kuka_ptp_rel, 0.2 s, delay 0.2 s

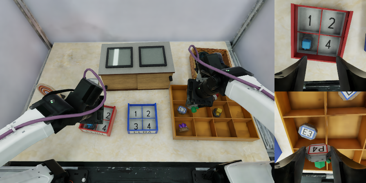R joints 13 85 63 -50 1 19, 284 -230 101, 30 6 -95, -9 -99 -9, 43. L joints -37 69 52 -49 -18 -30, 222 181 123, 49 0 -87, -5 -100 -3, 53. Camera -5 -5 709, 50 2 -87, 0 -100 -2

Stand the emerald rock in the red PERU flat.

R: PTP_REL {A1 3.38, A2 1.49, A3 2.93, A4 -1.86, A5 -1.84, A6 7.66}
R: GRIP(31.5)
L: PTP_REL {A1 -2.88, A2 -1.90, A3 -0.77, A4 1.62, A5 -2.01, A6 -5.55}
L: GRIP(53.8)
